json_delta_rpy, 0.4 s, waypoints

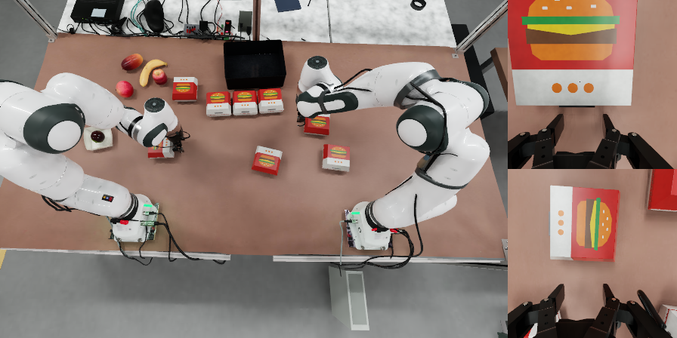R 470 -216 93, -3 -2 -100, -100 4 3, 60. L 320 356 27, -1 0 -100, 100 6 -1, 59. Camera -143 -2 1133, 30 0 -95, 3 -100 1

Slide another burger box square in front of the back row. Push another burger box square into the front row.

{"right": {"position": {"x": 2.9, "y": -5.8, "z": -37.4}, "rotation": {"roll": 1.0, "pitch": -1.6, "yaw": -3.2}}, "left": {"position": {"x": -2.4, "y": 1.4, "z": 0.0}, "rotation": {"roll": 0.1, "pitch": -0.4, "yaw": 0.2}}}
